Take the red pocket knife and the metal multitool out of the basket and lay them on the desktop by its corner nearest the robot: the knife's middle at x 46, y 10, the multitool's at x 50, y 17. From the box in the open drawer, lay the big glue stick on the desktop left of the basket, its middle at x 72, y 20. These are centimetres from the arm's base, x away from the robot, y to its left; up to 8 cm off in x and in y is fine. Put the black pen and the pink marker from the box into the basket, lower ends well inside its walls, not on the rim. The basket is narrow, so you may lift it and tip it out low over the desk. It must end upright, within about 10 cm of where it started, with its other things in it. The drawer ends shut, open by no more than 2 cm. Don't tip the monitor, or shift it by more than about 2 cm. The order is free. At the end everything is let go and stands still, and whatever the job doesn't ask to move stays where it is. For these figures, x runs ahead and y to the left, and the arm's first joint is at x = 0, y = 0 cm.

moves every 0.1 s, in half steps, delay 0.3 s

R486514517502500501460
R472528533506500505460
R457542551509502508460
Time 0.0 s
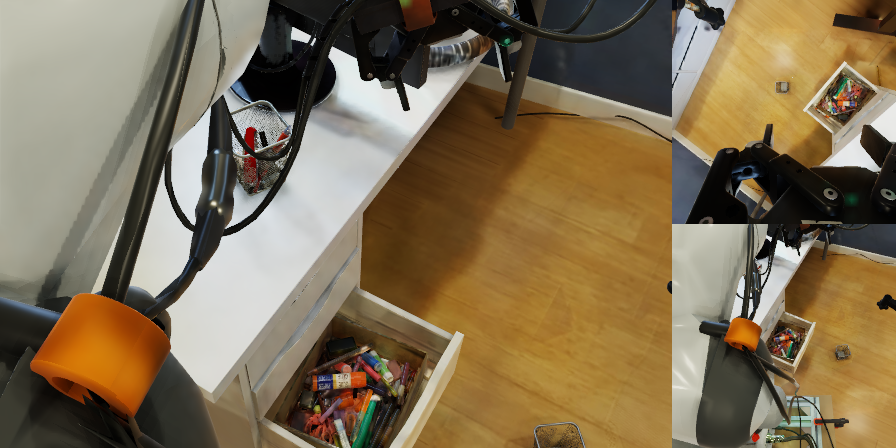C551 R531610378530595492405529489088e469546270

R446554564509502510460
R443558569509504510462
R457544552509504508472
R457544552509504508481
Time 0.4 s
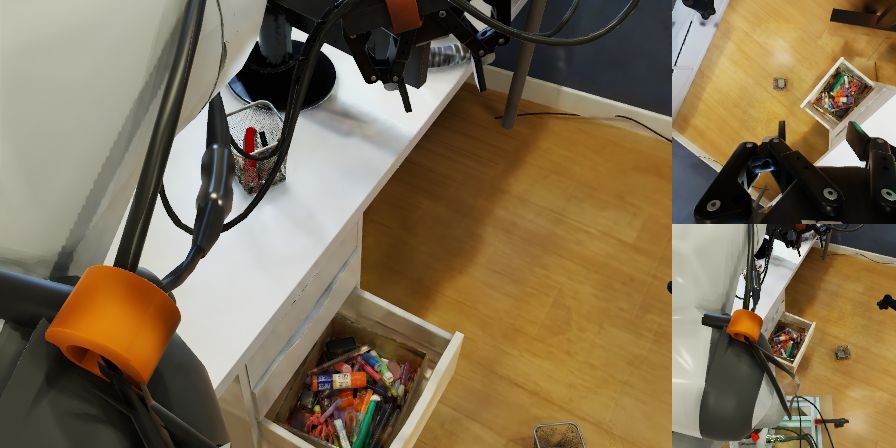C551 R529612380528596494405528489065e469546271

R454544555511504509491
R447550562512504511500
R456542549509502510500
R455544551509502510500
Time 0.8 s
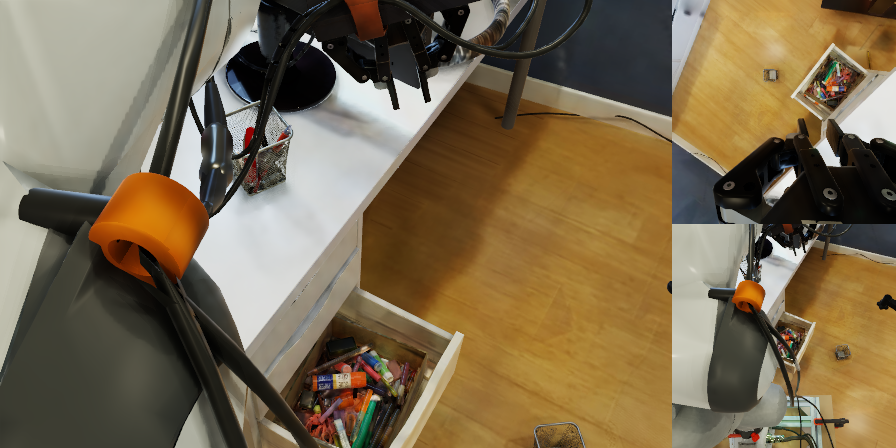C551 R522620389525597496404525490027e470546277

R452546556511504509500
R446552562512504511500
R455544551509504508500
R455546551509504510500
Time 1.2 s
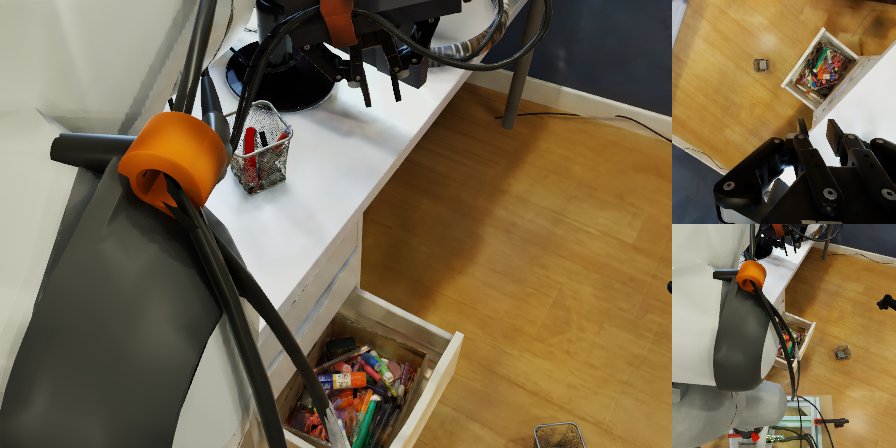C551 R515627397520598501402520492027e470546282

R452546556509504510500
R446550562512504511500
R455540551509504510500
R455544553509504510500
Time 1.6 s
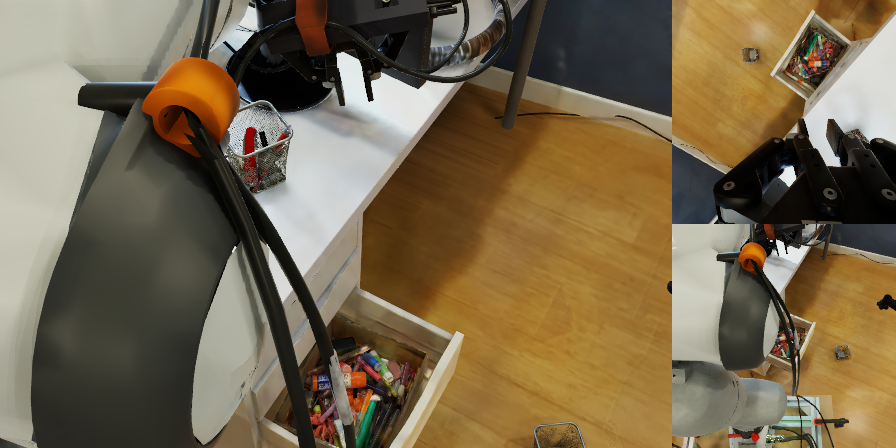C551 R508634405517598504402517493027e471547287

R453544558509504510500
R449548565512504511500
R456540555509504508500
R456540557509504510500
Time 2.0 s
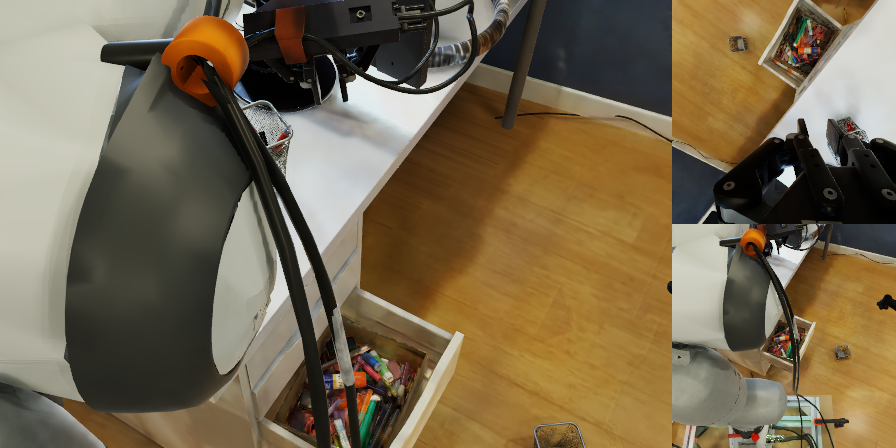C551 R501640413513599508401513494027e471547292

R454542562509504510500
R448546570510504512500
R457538559507504508500
R456540561507504510500
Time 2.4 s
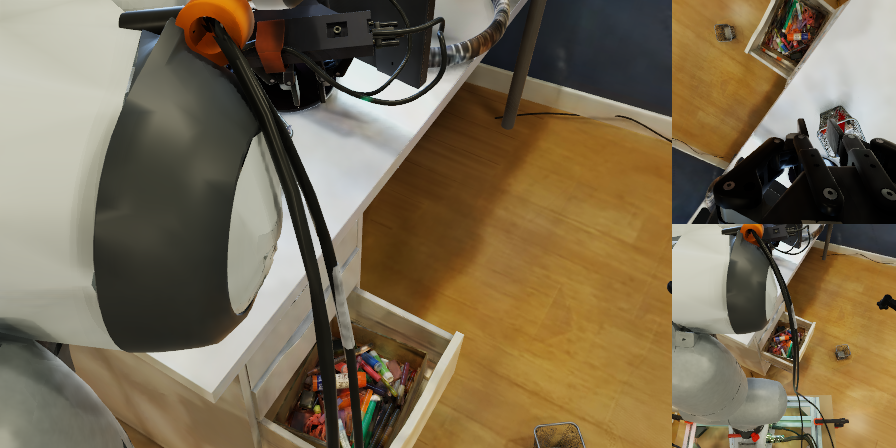C551 R495647420509599512401510495027e471549298

R455542566509504510500
R448546572510504512500
R457538559509504510500
R458542561509504510500
